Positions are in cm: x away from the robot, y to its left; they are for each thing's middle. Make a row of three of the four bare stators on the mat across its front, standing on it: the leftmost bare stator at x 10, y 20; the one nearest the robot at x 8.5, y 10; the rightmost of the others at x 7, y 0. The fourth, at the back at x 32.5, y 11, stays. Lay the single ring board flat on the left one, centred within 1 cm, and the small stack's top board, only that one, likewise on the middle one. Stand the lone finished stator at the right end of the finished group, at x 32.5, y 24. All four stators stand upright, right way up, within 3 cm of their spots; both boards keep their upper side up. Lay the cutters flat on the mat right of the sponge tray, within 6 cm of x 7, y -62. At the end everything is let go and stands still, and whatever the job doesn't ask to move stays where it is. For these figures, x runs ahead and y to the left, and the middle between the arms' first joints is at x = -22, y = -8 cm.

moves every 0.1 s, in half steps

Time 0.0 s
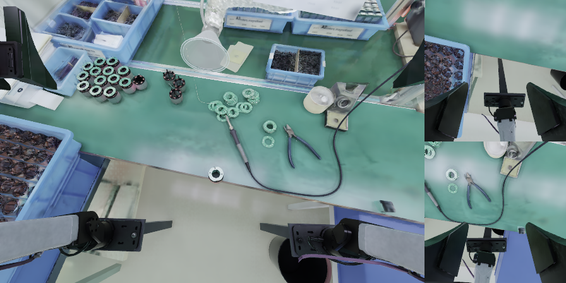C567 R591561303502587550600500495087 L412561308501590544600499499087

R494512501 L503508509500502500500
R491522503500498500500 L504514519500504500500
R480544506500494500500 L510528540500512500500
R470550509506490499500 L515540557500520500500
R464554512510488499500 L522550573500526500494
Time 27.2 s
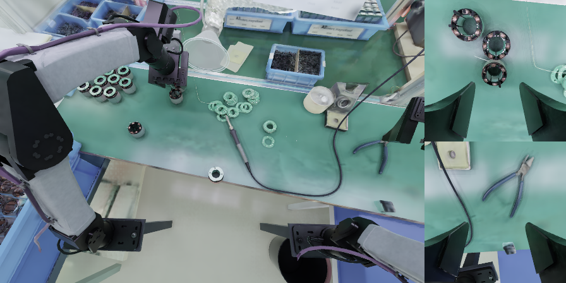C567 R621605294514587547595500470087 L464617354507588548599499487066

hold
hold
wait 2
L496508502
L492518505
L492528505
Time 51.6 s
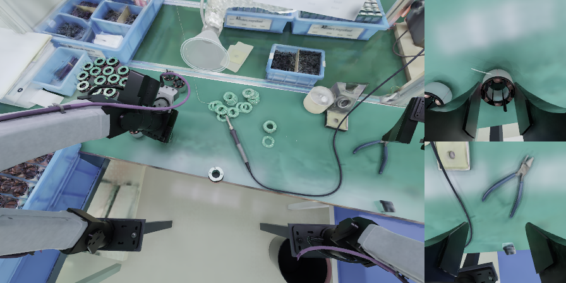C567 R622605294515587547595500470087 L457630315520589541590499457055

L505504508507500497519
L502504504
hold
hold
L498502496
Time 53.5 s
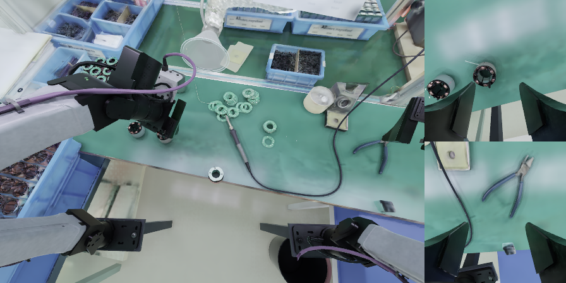C567 R622605294515587547595500470087 L465613311525588541586499449066

L558464432499528502500
L560468436500526500500
L559470438501524498500
L557472441501520498500
L558472442502520497500
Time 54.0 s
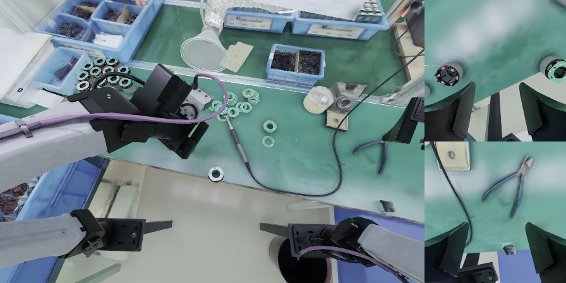C567 R622605294515587547595500470087 L479612298533589533573498432066

L560472443504520498500
L558472447504520498500
L560472451504518498500
L555474459506516499500
L552480464504514500500
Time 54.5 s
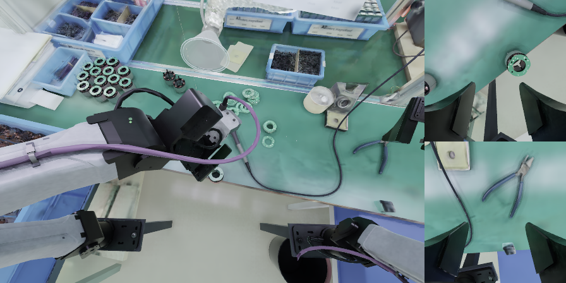C567 R622605294515587547595500470087 L492610285540588527559497420066

L543492470503510502500
L538498477502508504500
L532500487503506502500
L530498493504506500500
L527500498507504497500
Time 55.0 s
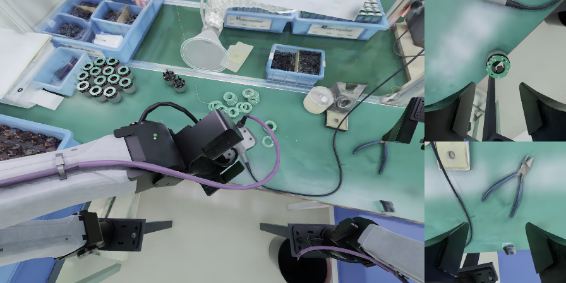C567 R622605294515587547595500470087 L498613278540589521552497415066

L528500501508504495500
L525496506508502495500
L518504509507502497500
L513508509
L512512508506502499500
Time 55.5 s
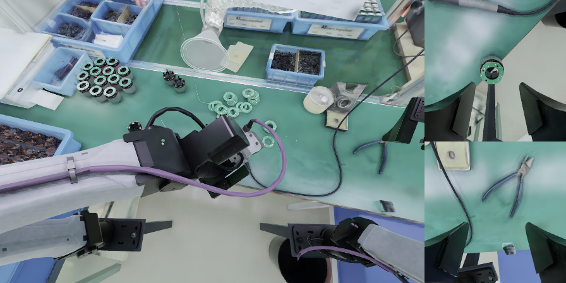C567 R622605294515587547595500470087 L501614277542588521550497413066

L508516505
L506520506504504500500
L505520508
L505512508
L506506509
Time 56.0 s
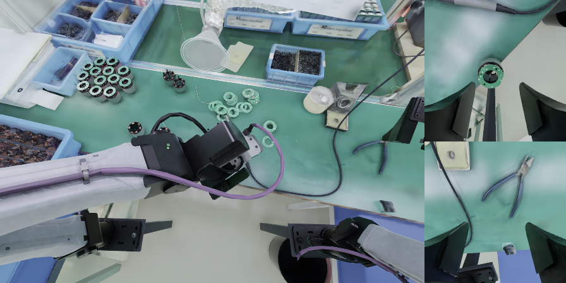C567 R622605294515587547595500470087 L501617277542588521549497413066

L506502509
L505502508
L503502507
L501502506
L501502506
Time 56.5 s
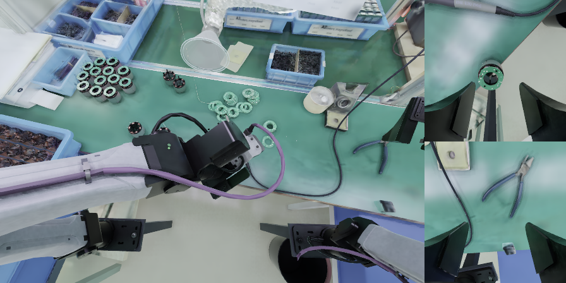C567 R622605294515587547595500470087 L502617277543588521549498413066

L500500504
L501500503
hold
hold
hold
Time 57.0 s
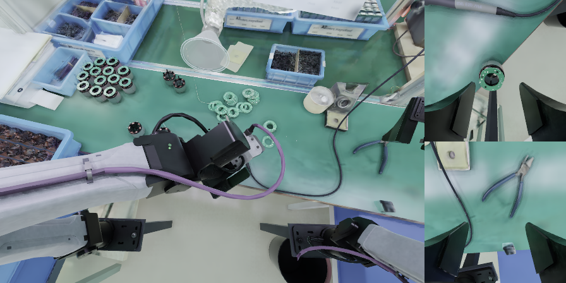C567 R622605294515587547595500470087 L502618277543588522548498412066

hold
hold
L497504512500500500510
L495508523500500500510
L495516523500500500507
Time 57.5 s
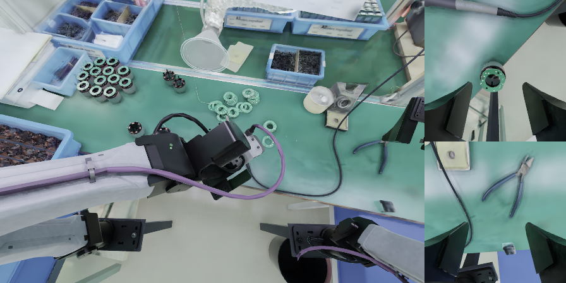C567 R622605294515587547595500470087 L502618278542588522547500412075

L496522517
L496526509
L497526505
L498524506
L500524507
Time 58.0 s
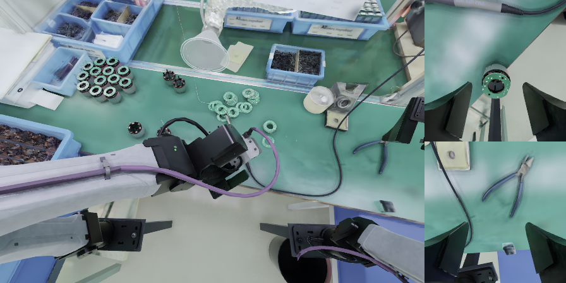C567 R622605294515587547595500470087 L501623279541588522547500412076

L500522507
L500520507
L500516507
L500514507
L500516507
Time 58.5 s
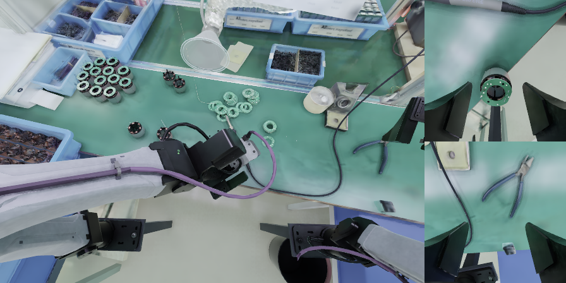C567 R622605294515587547595500470087 L501627279542588523547500412076

L498514506
L498510506
L498504506
L498502506
L497502505
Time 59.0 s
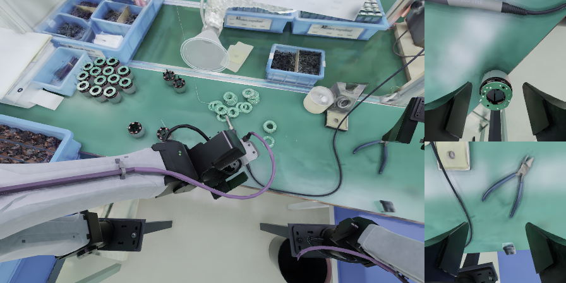C567 R622605294515587547595500470087 L502628279542588523547500412076

L495502504497498498460
L495504504497498498460
L497502501497500501460
L497502501497500501460
L497502501500500500460
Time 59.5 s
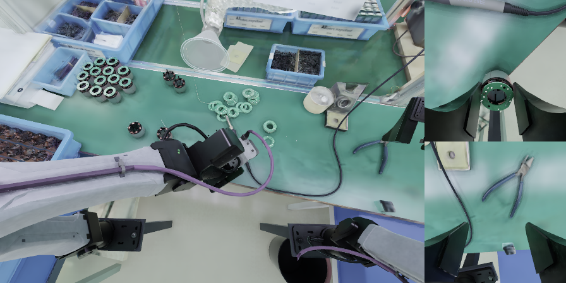C567 R622605294515587547595500470087 L502629280543588522548499412045

L497502501500500500460
L496500502
L496498502
L496498502
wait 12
L497486501
L497472501502498501490
L495446504502494501490
L493420507500492500490
L483400522500486500490
L481382540503484495490
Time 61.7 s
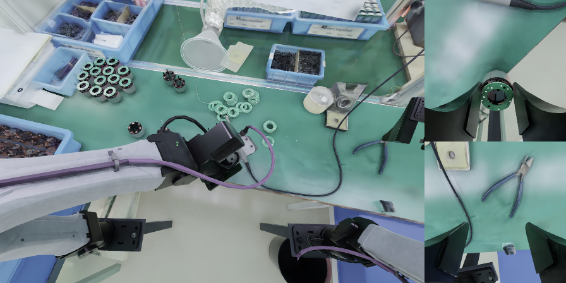C567 R622605294515587547595500470087 L499624282539590521550499414045

L472388555505482492490
L461404558504482493490
L451428559503484495490
L451440559503488495490
L456444562504490493490
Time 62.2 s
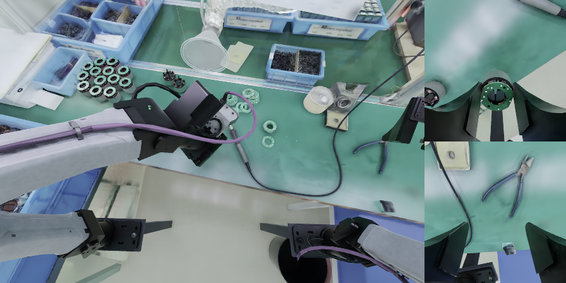C567 R622605294515587547595500470087 L488617296533590527563500423045

L462444563505492492490
L467442567506492490490
L468446568506492490490
L467452567505492492490
L467460567504494493490
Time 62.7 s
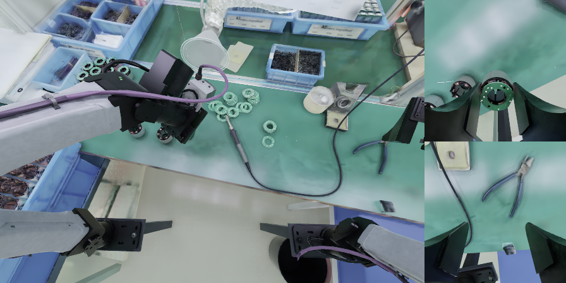C567 R622605294515587547595500470087 L477614310532589533572500430045

L467466567503494495490
L467472567502494494490
L467472567502492494490
L467468569503492495490
L469468570503492495490
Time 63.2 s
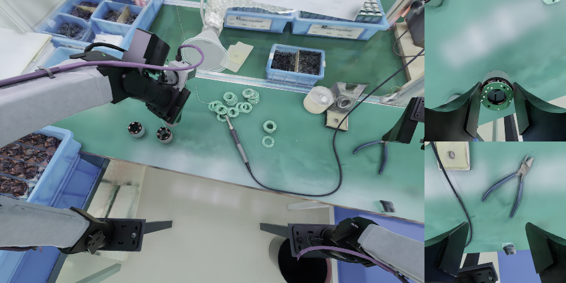C567 R622605294515587547595500470087 L466614324528589536579500438045

L468468572503494495490
L466468571503492495490
L465470570503492495490
L466470568502492494490
L465470570502492494490
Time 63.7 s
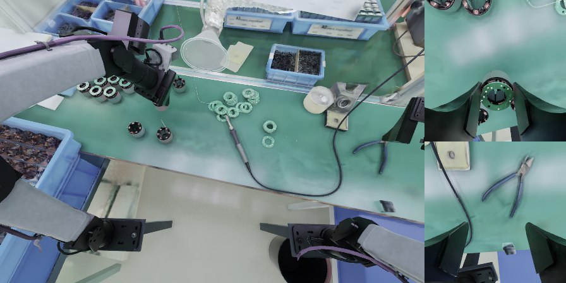C567 R622605294515587547595500470087 L456614339524589539584500446045

L465470570502492494490
L466470568503492495490
L466470568503492495490
L466470568502490497490
L465470570500490496490
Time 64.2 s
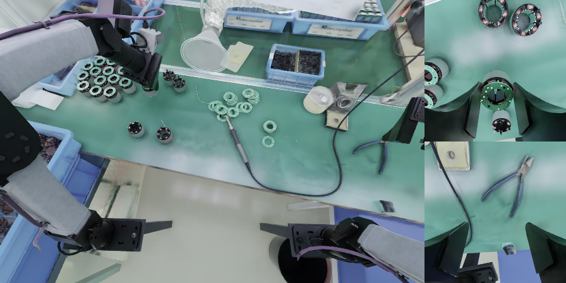C567 R622605294515587547595500470087 L445614354521588542589500455045

L463472569500490496490
L462474566500490496490
L463478562500490496490
L469482556500490496490
L474486552500492496490
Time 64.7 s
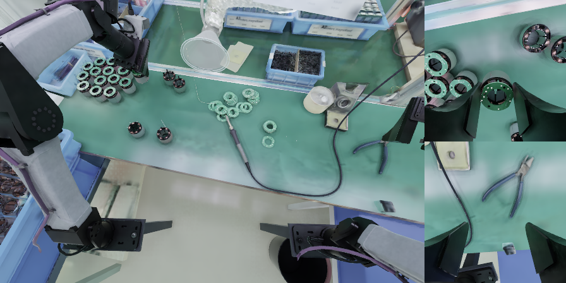C567 R622605294515587547595500470087 L434614369516588544593501464045

L480492542500492496490
L486494536500494496490
L493496526500494496490
L497496524500494496490
L500496519500494496490
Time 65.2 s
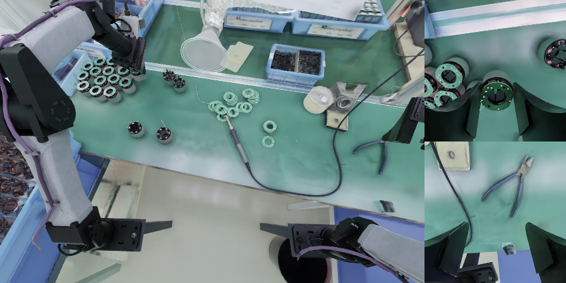C567 R622605294515587547595500470087 L429619375515589544595500468045

L503494518502494497490
L504488512502496497490
L506486513505494496490
L506484516505494496490
L506488516507494497490
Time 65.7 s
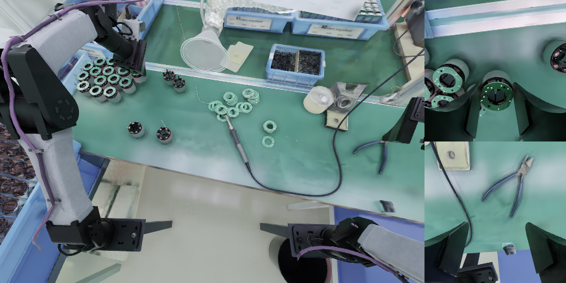C567 R622605294515587547595500470087 L429622375514589542595499469045

L505494518507494497490
L505496518507494497490
L505500518507494497490
L506500513507494497490
L504498512506496499490
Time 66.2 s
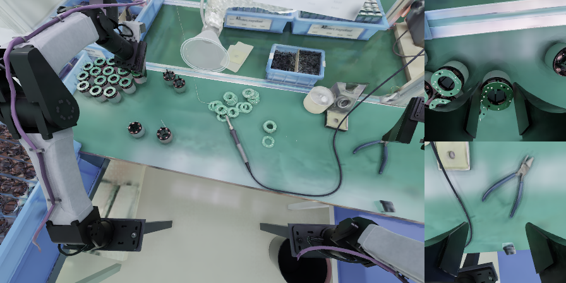C567 R622605294515587547595500470087 L429624376514589543595499470045

L506492513506496499490
L506484516507496497490
L506484516508496498490
L506484516508496498490
L505484515506496499490
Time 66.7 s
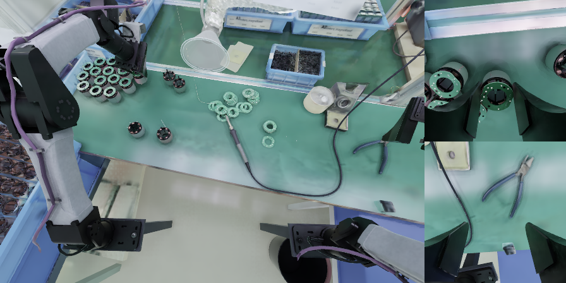C567 R622605294515587547595500470087 L429624376514589544596499471045

L503486509
L505486508
L503488507
L504492505
L504496500
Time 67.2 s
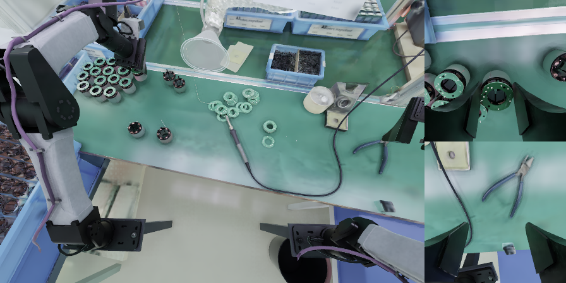C567 R622605294515587547595500470087 L429622378514588546596499473045

L502502497
L500504496
L500504496
L502502494
L500502493
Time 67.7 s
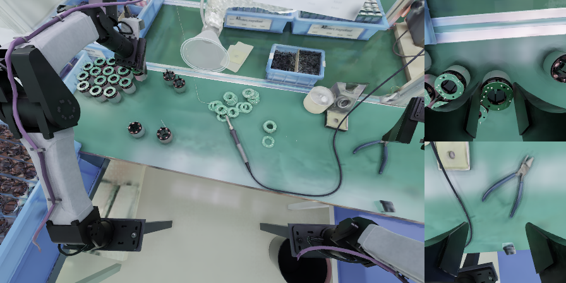C567 R622605294515587547595500470087 L429623378514588546596498473045

L499502494
L499502494
L500500496
hold
hold
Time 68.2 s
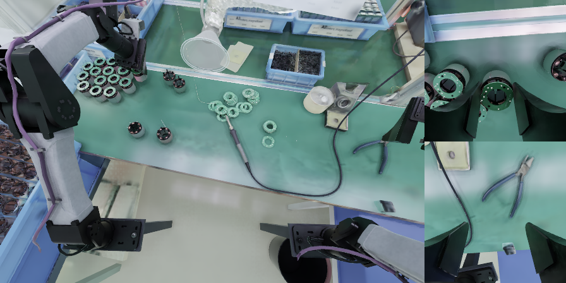C567 R622605294515587547595500470087 L429623377514588545596498473045

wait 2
L500506500
L498514499
L498522499
L498526499
L501526503
L502524508
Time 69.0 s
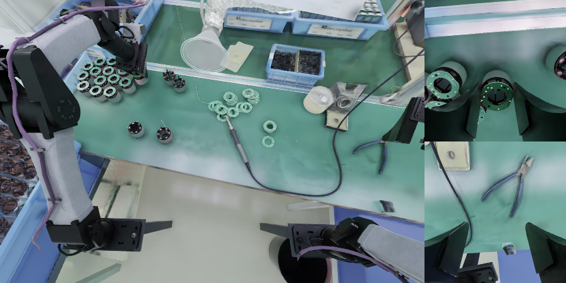C567 R622605294515587547595500470087 L429626376514589543596498473045

L501524510507502500490
L501524510507500500490
L499518509507500500490
L501506513507500500490
L500502514507500500490
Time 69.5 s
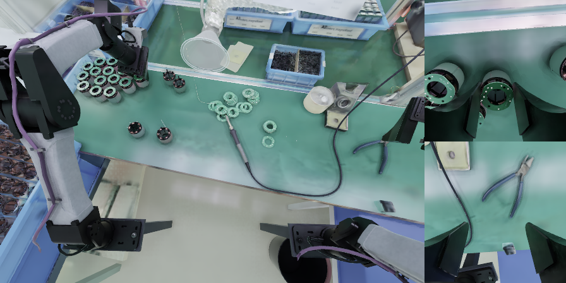C567 R622605294515587547595500470087 L429629375514589542596497473045

L500502514507502500490
L500502514507500500490
L500502514507500500490
L500500514507500500514
L500500514507500500510
L501500513507500500509
L500504496
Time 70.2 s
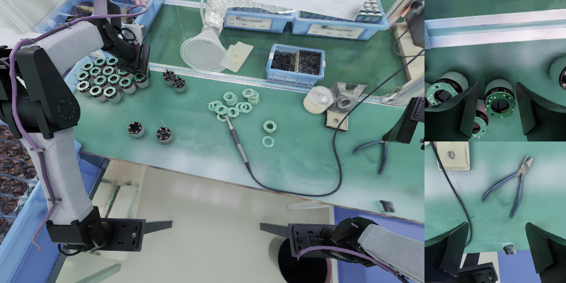C567 R622605294515587547595500470087 L429628379515586548596499473055

L499506483493500500500
L497504482493500500500
L499504483493500500500
L501502484493500500500
L500498486493500500500
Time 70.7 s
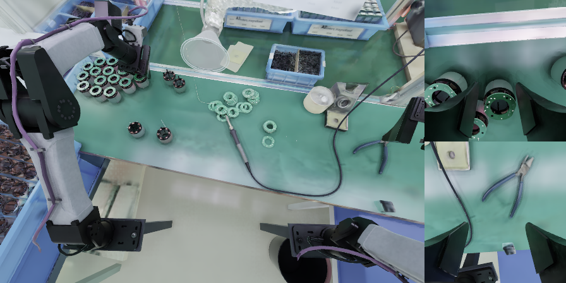C567 R622605294515587547595500470087 L429629379515587547596499473055

L499498487493500500500
L499498490
L501494498
L501492503
L500492507
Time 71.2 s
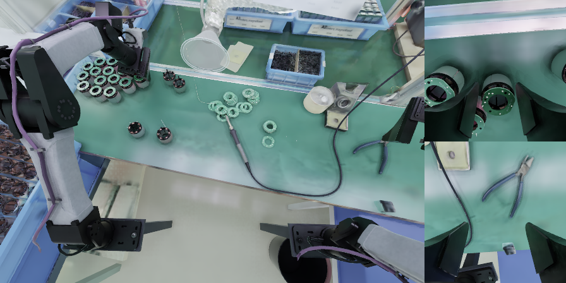C567 R622605294515587547595500470087 L429630376514589544596498473055

L500492507
L501496506
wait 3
R487502501 L499490502
R475504503503496499500 L499478502
R450510508506492499500 L502454501
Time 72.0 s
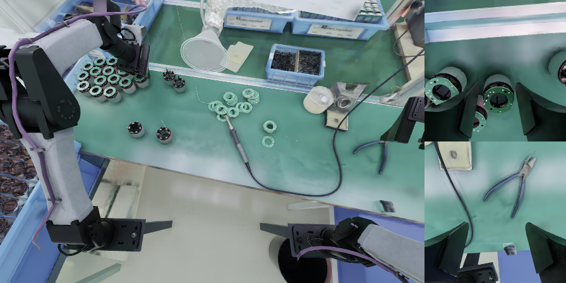C567 R620606294513587547596501472087 L429627378514588545596498473055

R430512510509488497500 L501438498
R419508515515484495494 L500432496
R422506521519486493494 L499436490497496501500
R424508522520486494493 L513456480496490500500
R423510524520486494500 L524474473493486500500
